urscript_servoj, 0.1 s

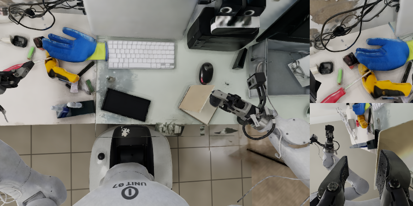R joints -60 21 36 -117 79 -22 39, 349 -277 182, 50 81 -31, -16 -27 -95, 35. L joints 83 -85 -122 -128 51 -33 -64, 456 334 220, 92 -27 -27, -29 -96 -2, 120. Camera 302 -6 724, 3 -13 -99, 0 -99 13
servoj([-1.0483, 0.3608, 0.6263, -2.0473, 1.3873, -0.3833, 0.6728]) # right
rq_move(180) # right
servoj([1.4534, -1.4808, -2.1262, -2.2352, 0.8958, -0.5793, -1.1086]) # left
rq_move(0) # left

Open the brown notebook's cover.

servoj([-1.0459, 0.3489, 0.6468, -2.0587, 1.3812, -0.3593, 0.6547]) # right
rq_move(179) # right
